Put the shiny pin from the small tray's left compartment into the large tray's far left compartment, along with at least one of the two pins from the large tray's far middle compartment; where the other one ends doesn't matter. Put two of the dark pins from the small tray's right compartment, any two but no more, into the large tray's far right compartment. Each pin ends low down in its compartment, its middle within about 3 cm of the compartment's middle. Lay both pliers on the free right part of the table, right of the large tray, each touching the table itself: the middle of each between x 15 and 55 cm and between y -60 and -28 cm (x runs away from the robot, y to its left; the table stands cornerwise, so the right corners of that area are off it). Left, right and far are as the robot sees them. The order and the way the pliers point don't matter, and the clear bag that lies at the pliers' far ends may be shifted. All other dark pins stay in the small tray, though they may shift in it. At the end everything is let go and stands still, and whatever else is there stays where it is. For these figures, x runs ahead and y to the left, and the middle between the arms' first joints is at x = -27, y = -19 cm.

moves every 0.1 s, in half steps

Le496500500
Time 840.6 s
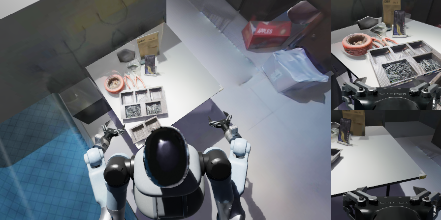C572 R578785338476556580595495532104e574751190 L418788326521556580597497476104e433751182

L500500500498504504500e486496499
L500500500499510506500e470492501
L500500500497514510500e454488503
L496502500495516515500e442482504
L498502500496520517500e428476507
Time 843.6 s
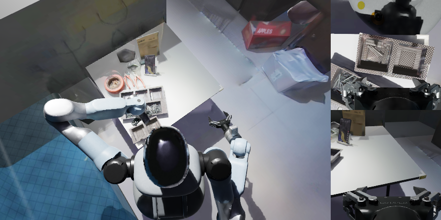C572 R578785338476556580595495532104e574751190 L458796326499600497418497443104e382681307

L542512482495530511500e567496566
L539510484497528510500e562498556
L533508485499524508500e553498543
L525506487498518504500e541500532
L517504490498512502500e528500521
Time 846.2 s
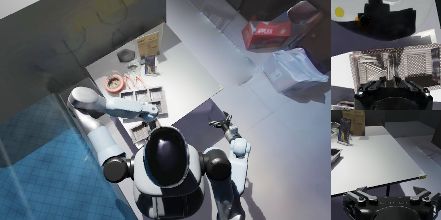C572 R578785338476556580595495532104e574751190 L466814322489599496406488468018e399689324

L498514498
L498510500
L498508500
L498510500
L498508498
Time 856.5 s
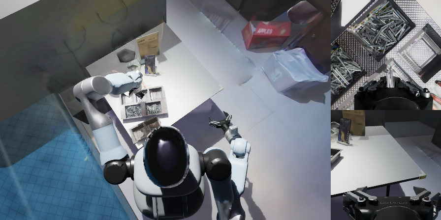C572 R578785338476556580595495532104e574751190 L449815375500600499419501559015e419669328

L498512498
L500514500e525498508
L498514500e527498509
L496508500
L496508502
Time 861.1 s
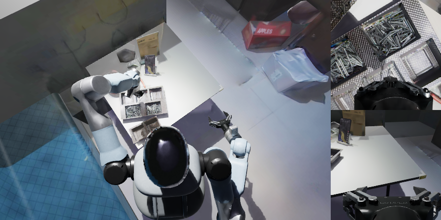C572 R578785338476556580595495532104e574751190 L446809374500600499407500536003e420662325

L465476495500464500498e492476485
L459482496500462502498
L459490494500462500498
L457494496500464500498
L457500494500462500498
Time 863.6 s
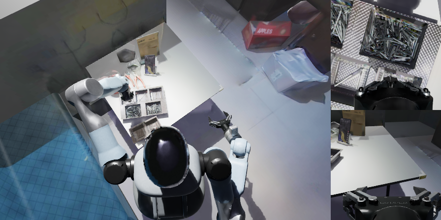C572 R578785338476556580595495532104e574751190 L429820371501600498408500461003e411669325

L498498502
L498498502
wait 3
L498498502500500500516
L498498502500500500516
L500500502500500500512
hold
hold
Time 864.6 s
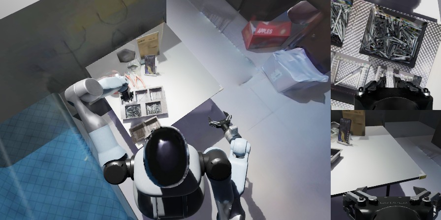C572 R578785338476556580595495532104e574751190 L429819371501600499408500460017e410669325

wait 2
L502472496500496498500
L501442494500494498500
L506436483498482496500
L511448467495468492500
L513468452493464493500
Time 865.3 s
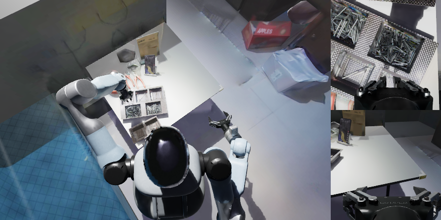C572 R578785338476556580595495532104e574751190 L431808366505600497416502445017e407660318

L515478444493466493500
L518488438493466493500
L518492436493464493500
L520498436493466493500e459496468
L520500436493466491500e456502466
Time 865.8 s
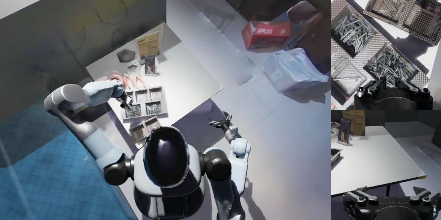C572 R578785338476556580595495532104e574751190 L435805352513599494439503421017e399657311

L524498435493464491500
L522498438493464493500
L522498436493466491500
L520500436493466491500
L520500438493464493500
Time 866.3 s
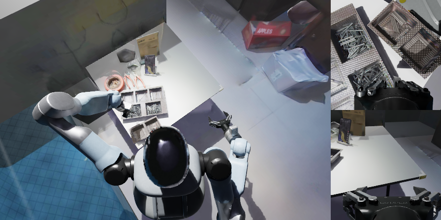C572 R578785338476556580595495532104e574751190 L439805338522597494465502406017e390657303

L522500438493464493500
L522498436493466491500e453516452
L521498434493466491500e451520449
L524498435493464491500
L524498435493466491500
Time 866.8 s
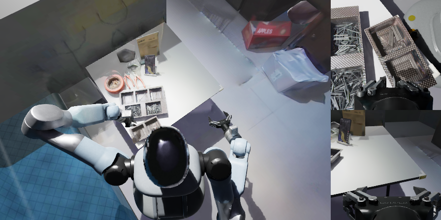C572 R578785338476556580595495532104e574751190 L445805322531595498501498400017e378661290

L522500436493466491500
L522502436491464491500
L522508438491464491500
L522514441493466493500
L514510460496480496500
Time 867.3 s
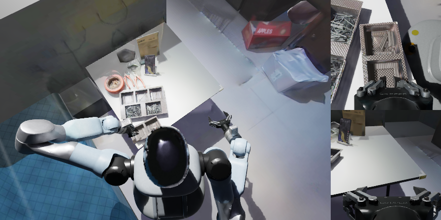C572 R578785338476556580595495532104e574751190 L450807308537593504531491405017e369669278

L511518469495484494500
L508528477495478494500
L509528473493480495500
L506524481496490498500
L503520492
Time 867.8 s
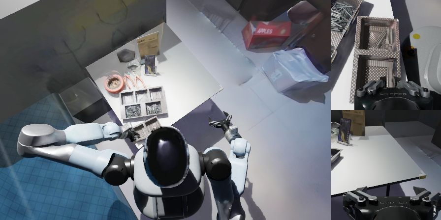C572 R578785338476556580595495532104e574751190 L451813303539592506542488410017e366676276

L502518496
L500514498
L498512498
L498512500
L498512502
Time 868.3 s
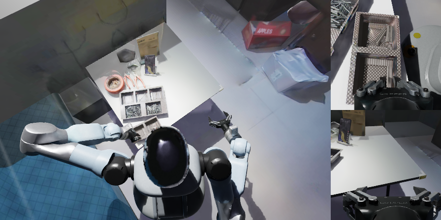C572 R578785338476556580595495532104e574751190 L451816303540592506543487411017e366679278

L498508502
L498508500
L500510500
L500506500
hold
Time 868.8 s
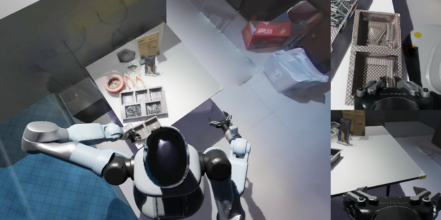C572 R578785338476556580595495532104e574751190 L452818303540592506543487411017e366680280

hold
hold
L498504502
L498506502
L498506502
L500506500
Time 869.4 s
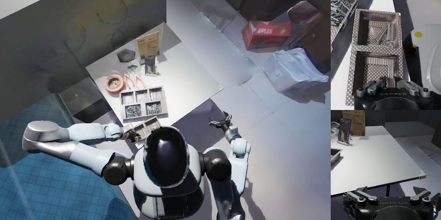C572 R578785338476556580595495532104e574751190 L451819303539592506543487410017e366680281

L500506500
L500506500
L498508500
L498508500
L500500500
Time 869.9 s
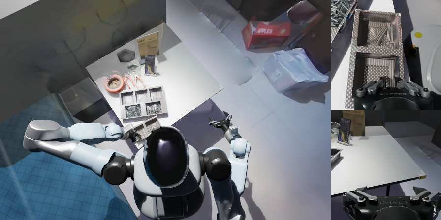C572 R578785338476556580595495532104e574751190 L452819303540591506542487410017e367681282

L500500500
hold
hold
L496502504
L493502509
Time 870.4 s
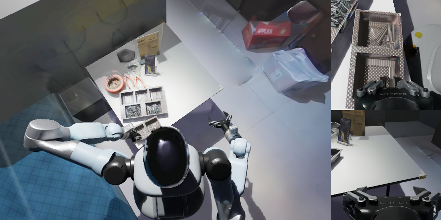C572 R578785338476556580595495532104e574751190 L452819304540592506542487410017e367681282

L491502513
L489500515
L490502517
L493502511
L496504504
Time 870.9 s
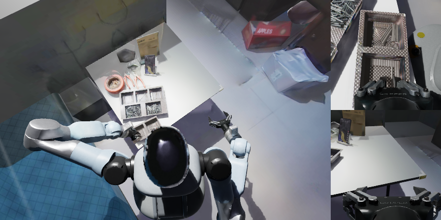C572 R578785338476556580595495532104e574751190 L451819306540592506542487410017e367681283

L498506500
L496506500500500498483
L494506501500500500483
L496504496500500500492
hold
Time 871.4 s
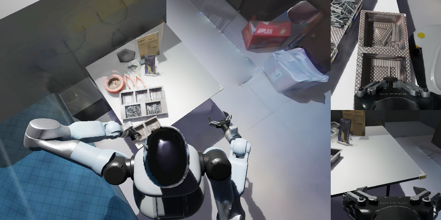C572 R578785338476556580595495532104e574751190 L451820307541591506542488410003e367681283

L498502498
L498502498
L498502498
L498502498
L498502498
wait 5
L496468500500502502498
L496434502500506502498
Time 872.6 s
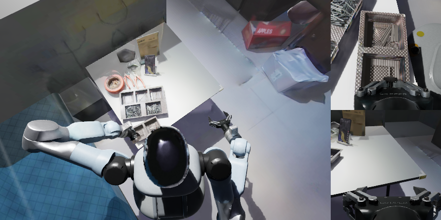C572 R578785338476556580595495532104e574751190 L450816306539592505541487410003e367678281

L492422545504520498498
L476432581506532499498
L459462597508528503498
L467484588508524501498
L469496575506522501498
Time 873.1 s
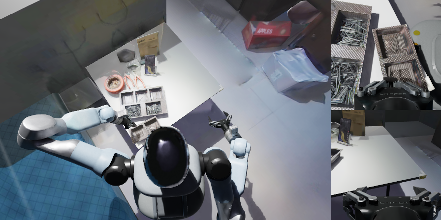C572 R578785338476556580595495532104e574751190 L444805322541591498519490402003e372667284

L479498554504514502498
L479500552504514502498
L478500559502520500498
L471498575504522500498
L480500556504516502498
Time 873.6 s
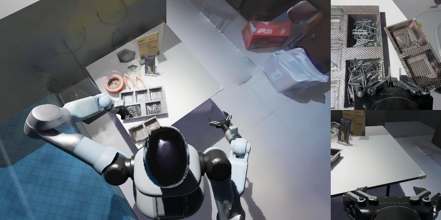C572 R578785338476556580595495532104e574751190 L438805337540591494503492400003e377667293

L479500554504514502498
L480498558504520500498e516514535
L471500575504522502498e520518540
L481500554502516502498
L481500554504516502498
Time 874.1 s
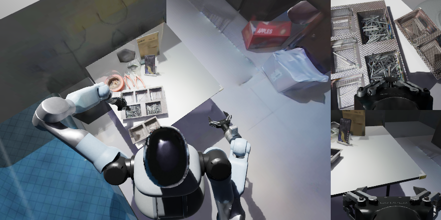C572 R578785338476556580595495532104e574751190 L433806350538592490487494401003e382669302

L478498561504520500498
L473498575504522500498
L481500554504514502498
L481506554504514502498
L480508558502520500498
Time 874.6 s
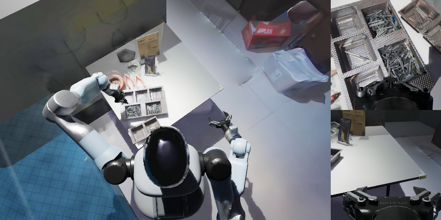C572 R578785338476556580595495532104e574751190 L427806364537592485471497405003e388674310

L473510571504522502498
L483506548504512502498
L489518533504510500498
L494530525502514500498
L494532525500514500498
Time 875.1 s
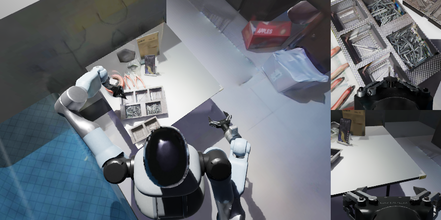C572 R578785338476556580595495532104e574751190 L423810373534592484460499409003e393681318

L498516516500508500498e501530508
L499514510e490526499
L505516506
L504520502
L504514502
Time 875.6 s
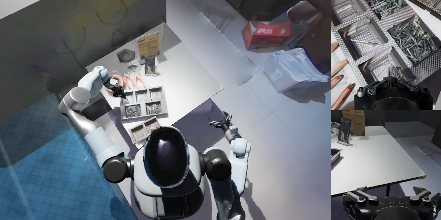C572 R578785338476556580595495532104e574751190 L422816375533593482457498410003e393688319

L506510503
L506508503
L506510501e492516497
L506508501e489516495
L506506501
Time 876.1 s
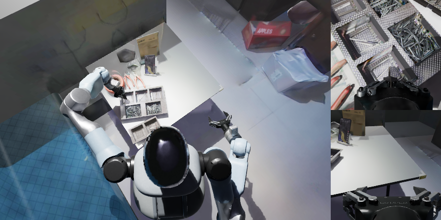C572 R578785338476556580595495532104e574751190 L422818375533593482456499410003e393691319

L504508502
L504504502
L504500502
L504500502
L504500502
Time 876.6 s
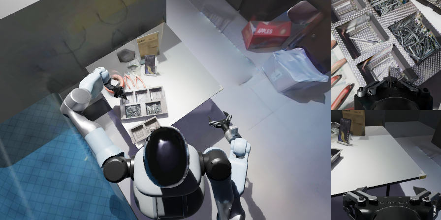C572 R578785338476556580595495532104e574751190 L422819375534593482457499410003e393691319

L504500500
L504500500
L504500500
L504500500
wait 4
L500500500500502500514
L500500500500502500514
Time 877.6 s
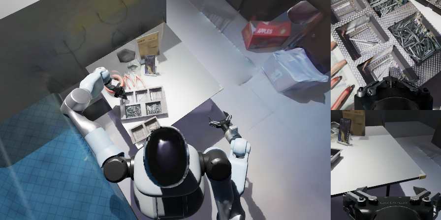C572 R578785338476556580595495532104e574751190 L423819375534592482456499410009e393691319

L500500500500500500511
hold
hold
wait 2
L489474507502502502500
L479446512
